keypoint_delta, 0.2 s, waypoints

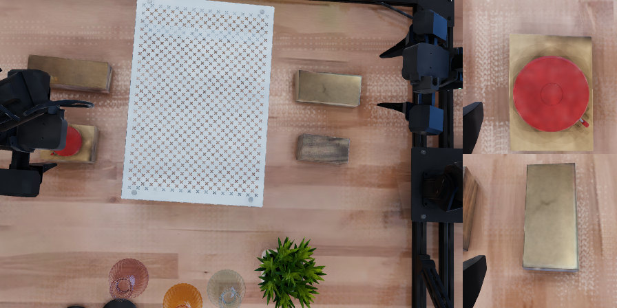R 321 732 175, -58 81 4, 7 0 100, 79. L -229 766 75, 33 94 -2, -7 0 -100, 78. Camera 846, 8 99 7, 100 -8 0

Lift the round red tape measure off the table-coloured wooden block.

R500500500500500496500500505 L510526499500500509498500493
